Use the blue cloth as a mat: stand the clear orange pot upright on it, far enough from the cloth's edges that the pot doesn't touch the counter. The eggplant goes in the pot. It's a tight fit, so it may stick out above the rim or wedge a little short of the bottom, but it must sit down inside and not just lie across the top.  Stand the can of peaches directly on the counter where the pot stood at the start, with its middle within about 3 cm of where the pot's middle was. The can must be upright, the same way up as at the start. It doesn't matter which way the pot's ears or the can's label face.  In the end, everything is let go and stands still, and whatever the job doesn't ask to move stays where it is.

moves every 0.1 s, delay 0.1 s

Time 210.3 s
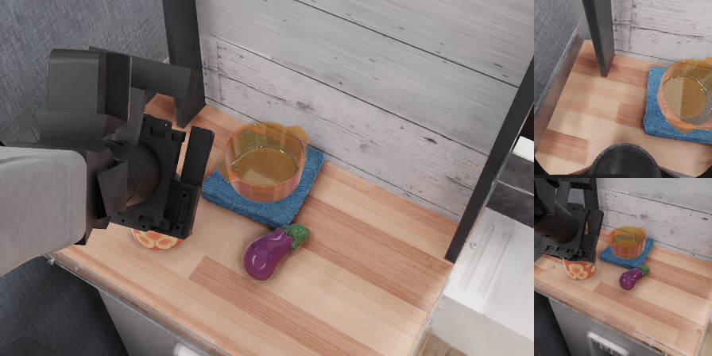C555 R474644343521576561595498469061

R517458479496512500490
R535458474500514499490
R549467468502515499490
R560484457500516499490
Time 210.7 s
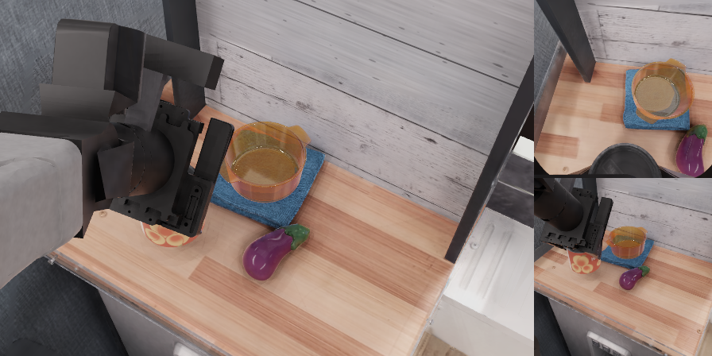C555 R481635338529576558590500456061

R560494452498514499490
R558500451498513499490
R557502451498512499490
R552505458499511498490
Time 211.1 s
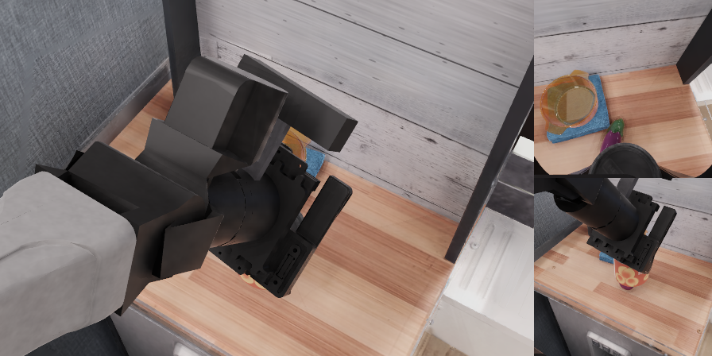C555 R505632323545575548573500432061

R548507465500510497490
R530517481500503498490
R517522492500498498490
R505519498500497498490
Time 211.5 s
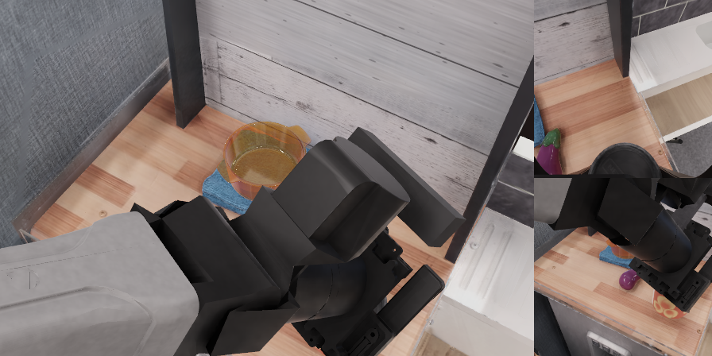C555 R519636310552577538559500420061

R501513499500498498490
R504503501500498497490
R505498503501498497490
R505497503501498497490
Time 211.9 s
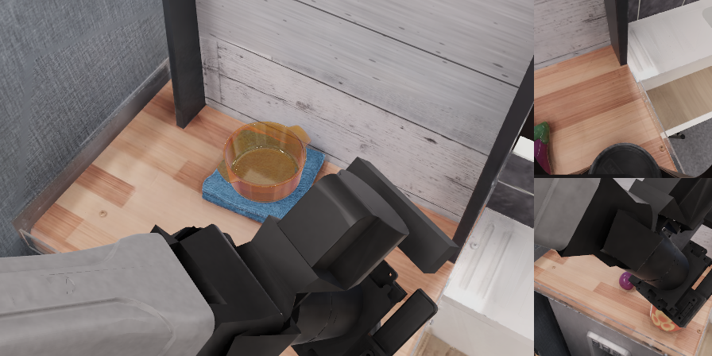C555 R518642309550578538560500420061

R504496502500498497490
R504497502500498497490
R503497501500498498490
R503497501500498498490
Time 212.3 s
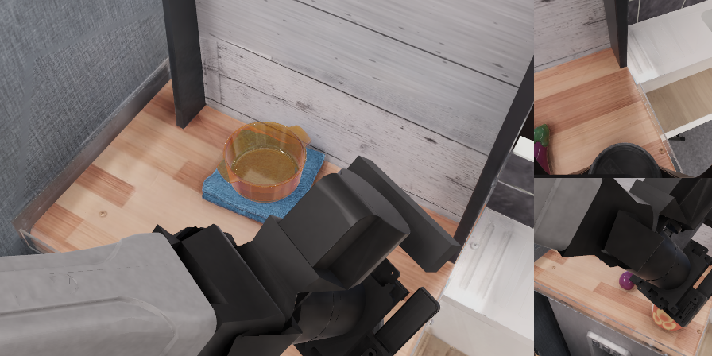C555 R519642309551577538560500420061

R502498501
R501498501
R501498501
hold
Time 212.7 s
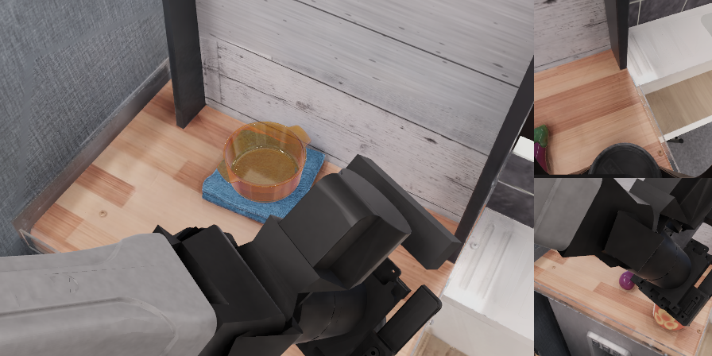C555 R519641309551577538561499421061

hold
hold
R502502502501500499490
R504505503502501498490
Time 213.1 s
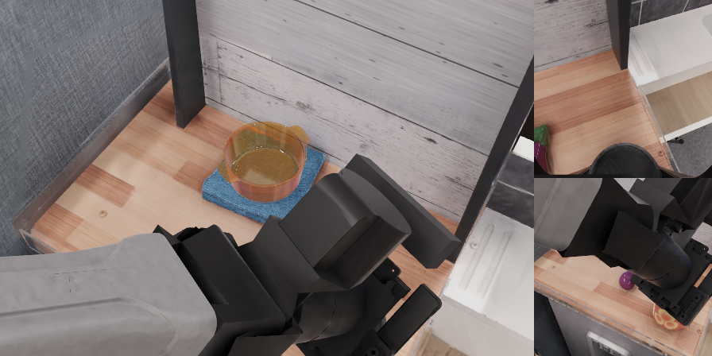C555 R519641309551577539561499421061

R502509501501500499490
R497513499
R495512497
R496508498
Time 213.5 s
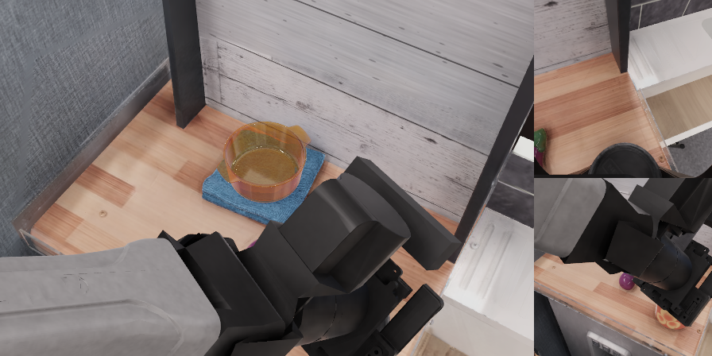C555 R520643310553575540561499421061

R497505499
R498505499
R497505499
R497506498
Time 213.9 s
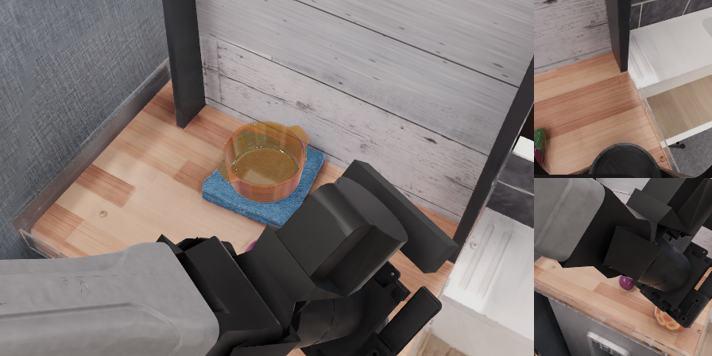C555 R520643310553575540561499421061

R496505498
R497504499
hold
hold
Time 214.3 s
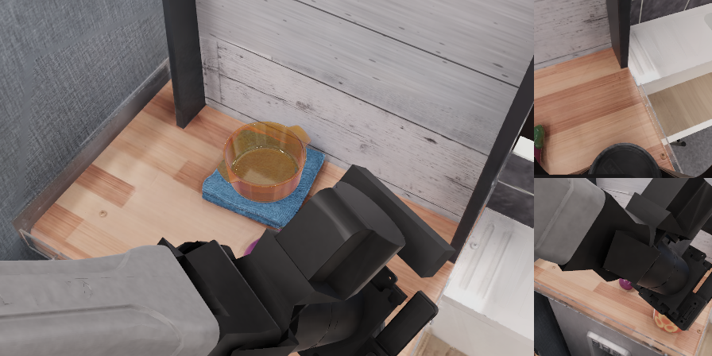C555 R519644309552575540561499421061

hold
R499500500499500501514
R499500499499501501514
R499500499499501501514
hold
